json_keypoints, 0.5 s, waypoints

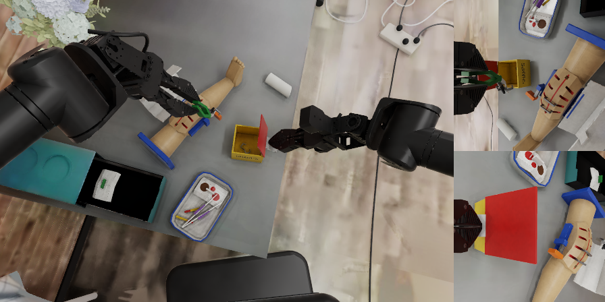R 454 -129 67, 16 62 -76, 97 -25 0, 0. L 502 80 259, -8 -56 -83, 96 -26 9, 19. Camera 190 35 901, 29 -3 -96, -11 -99 0
{"right": {"points": [434.0, -203.9, 159.2, 443.9, -126.5, 67.4, 463.2, -131.5, 67.4]}, "left": {"points": [511.0, 146.7, 357.8, 520.7, 74.6, 260.3, 482.9, 84.9, 256.9]}}

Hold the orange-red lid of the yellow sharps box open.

{"right": {"points": [432.9, -204.2, 157.4, 442.2, -126.9, 65.5, 461.5, -131.9, 65.4]}, "left": {"points": [524.6, 65.5, 285.4, 502.4, 4.5, 184.0, 483.9, 2.3, 191.3]}}
